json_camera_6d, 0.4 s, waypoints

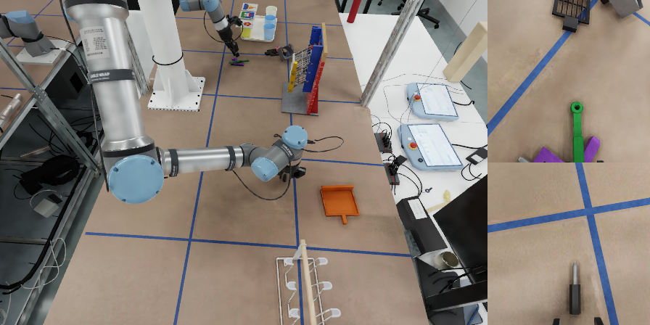R 171 57 1087, 5 44 90, 97 19 -14, 35. L -45 -634 1557, 40 55 73, 47 56 -68, 28. Camera 972, 1 -58 -82
{"right": {"position": [0.171, 0.057, 1.087], "rotation": [0.235, -0.880, 0.414, 0.971, 0.192, -0.143], "gripper": 0.035}, "left": {"position": [-0.045, -0.634, 1.557], "rotation": [0.789, -0.613, 0.035, 0.467, 0.562, -0.682], "gripper": 0.028}}

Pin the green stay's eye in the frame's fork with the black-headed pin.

{"right": {"position": [0.175, 0.062, 1.126], "rotation": [0.240, -0.879, 0.412, 0.969, 0.193, -0.153], "gripper": 0.036}, "left": {"position": [-0.024, -0.623, 1.581], "rotation": [0.802, -0.597, 0.015, 0.461, 0.603, -0.650], "gripper": 0.028}}
